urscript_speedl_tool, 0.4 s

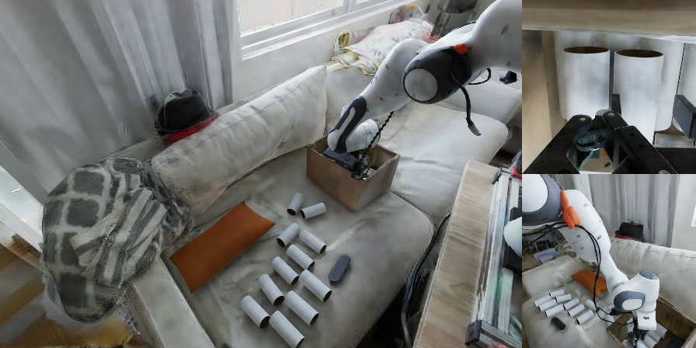R 345 832 802, 10 99 -12, -62 15 77, 53. Camera 1071, -4 70 71, 100 6 0

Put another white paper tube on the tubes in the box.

speedl(in_tool([0.041, -0.025, -0.247, -0.06, -0.03, 0.15]), a=5)
rq_move(97)
